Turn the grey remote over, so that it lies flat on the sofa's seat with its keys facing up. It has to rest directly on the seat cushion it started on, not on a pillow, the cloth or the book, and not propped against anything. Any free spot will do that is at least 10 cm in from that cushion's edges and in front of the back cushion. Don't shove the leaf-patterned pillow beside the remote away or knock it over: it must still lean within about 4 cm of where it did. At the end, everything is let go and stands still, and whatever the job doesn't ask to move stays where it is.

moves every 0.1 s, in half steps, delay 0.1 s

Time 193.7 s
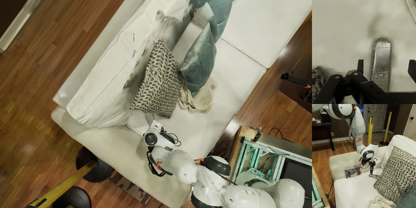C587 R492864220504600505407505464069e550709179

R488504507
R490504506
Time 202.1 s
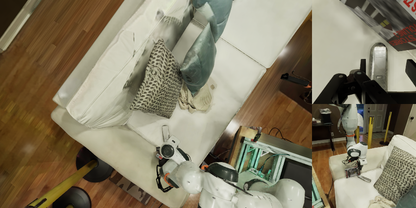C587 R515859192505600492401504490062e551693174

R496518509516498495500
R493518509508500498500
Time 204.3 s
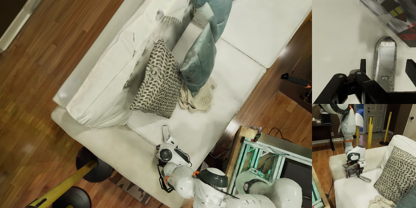C587 R516869195507600502401507489062e547703168

R495526499
R493522497
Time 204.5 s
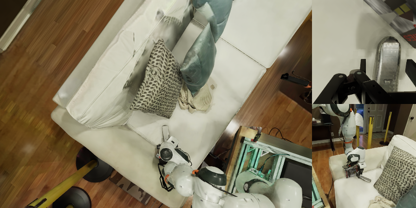C587 R516873196507600502401507489062e547706169

R492520495
R494520494
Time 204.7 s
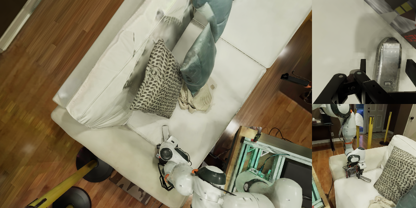C587 R516874196507600502401507489062e547707169

R495522496
R495518496
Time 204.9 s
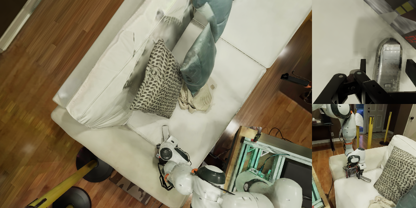C587 R516876196507600502401507489062e547709169

R495512496
R495508496
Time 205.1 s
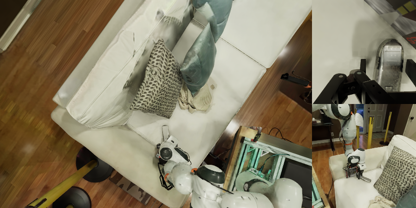C587 R516877196507600502401507489062e547710169

R494502494
R494500494
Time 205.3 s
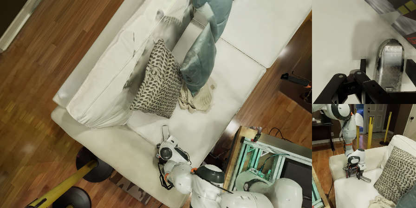C587 R516877196507600502401507489062e547711169

R497500495
R499500498501496502460
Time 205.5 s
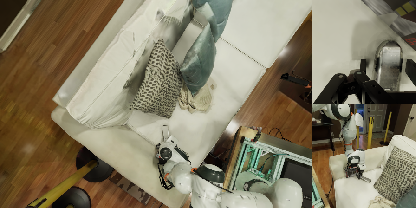C587 R516877196506600502401507490062e547711170

R502500499500496500460
R502500499500496500460
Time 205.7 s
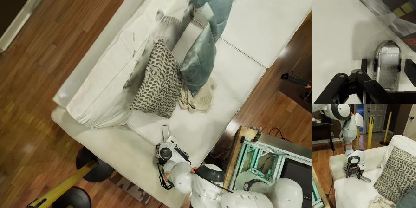C587 R515877196506600502401506489059e547711170

R503500498500498500460
R503500498500500500460
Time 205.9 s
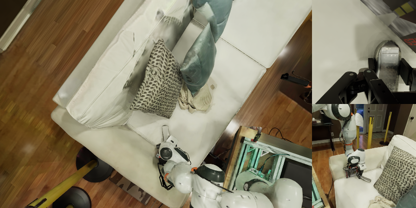C587 R515877196506600502401506488041e547711170

R503500498500500500460
R503500498500500500460
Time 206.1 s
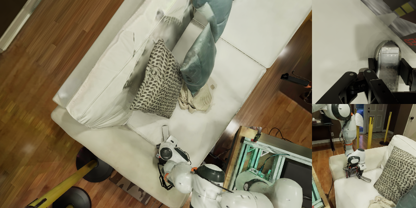C587 R515877196506600502401506488041e547711170

hold
hold
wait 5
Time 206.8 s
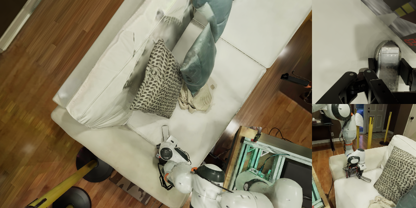C587 R515878196506600502401506488041e547711170

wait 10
R502488499
R502476499
R513462495487506501490
R521450492473510505490
